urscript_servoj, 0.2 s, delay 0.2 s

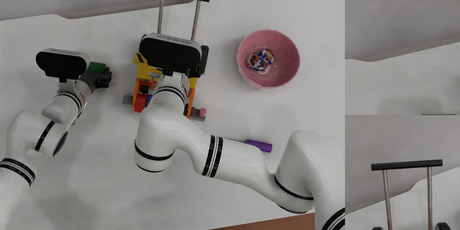R joints 67 128 -120 -64 -5 91 88, 481 -63 175, 67 -24 -71, -35 -94 -1, 44. L joints -42 -109 122 47 -32 -27 -23, 529 136 45, 61 -21 -76, -31 -95 1, 42. Camera 152 9 975, 25 -4 -97, -15 -99 0
servoj([1.1631, 2.2280, -2.0898, -1.1181, -0.0822, 1.5845, 1.5413]) # right
rq_move(62) # right
servoj([-0.7337, -1.9111, 2.1358, 0.8226, -0.5507, -0.4786, -0.4001]) # left
rq_move(73) # left

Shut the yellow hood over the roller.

servoj([1.1848, 2.2288, -2.2066, -1.2593, 0.0003, 1.7487, 1.6492]) # right
rq_move(59) # right
servoj([-0.7348, -1.9096, 2.1400, 0.8226, -0.5514, -0.4778, -0.4037]) # left
rq_move(255) # left
